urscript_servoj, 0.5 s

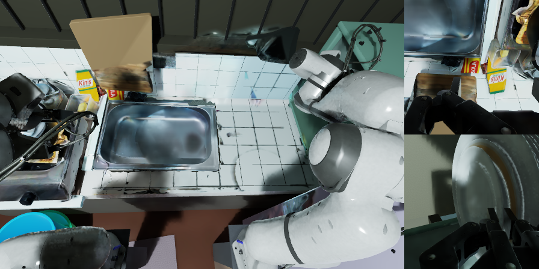R joints -7 7 -13 -116 -75 126 23, 560 -678 453, 8 -88 -47, -1 47 -88, 16. L joints 4 -64 7 -159 3 127 5, 352 369 516, 51 2 -86, -3 100 1, 88. Camera 1 -3 1054, 48 -10 -87, -4 -100 9
servoj([-0.1199, 0.1211, -0.2305, -2.0301, -1.3147, 2.1925, 0.3970]) # right
rq_move(210) # right
servoj([0.0696, -1.1135, 0.1211, -2.7836, 0.0566, 2.2146, 0.0935]) # left
rq_move(2) # left

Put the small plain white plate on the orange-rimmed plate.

servoj([-0.1406, 0.1031, -0.2277, -2.0098, -1.1755, 2.2238, 0.2790]) # right
rq_move(192) # right
rq_move(0) # left
